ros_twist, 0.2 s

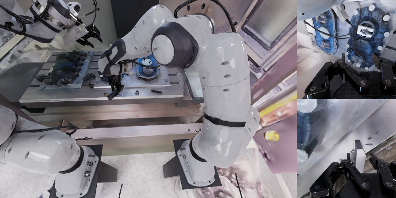R 445 162 7, -19 18 -97, -69 -73 0, 50. L 607 239 287, 36 -40 -84, -7 89 -45, 65. Camera -112 -10 683, 58 -8 -81, -8 -100 5

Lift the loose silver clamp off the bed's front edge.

right_twist: {linear: {x: -0.007, y: 0.004, z: -0.028}, angular: {x: 0.00, y: 0.01, z: 0.05}}
right_gripper: {position: 0.050}
left_twist: {linear: {x: 0.000, y: 0.000, z: 0.000}, angular: {x: 0.00, y: 0.00, z: 0.00}}
left_gripper: {position: 0.066}
